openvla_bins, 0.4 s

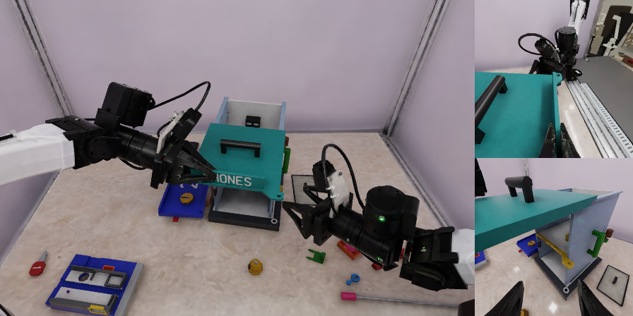R 123 82 614, -65 -34 68, 75 -41 52, 59. L -49 28 545, 94 33 2, -19 58 -79, 7. Camera 664, 0 -76 -65

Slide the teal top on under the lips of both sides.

128 128 128 128 128 128 162 129 122 135 126 128 129 16
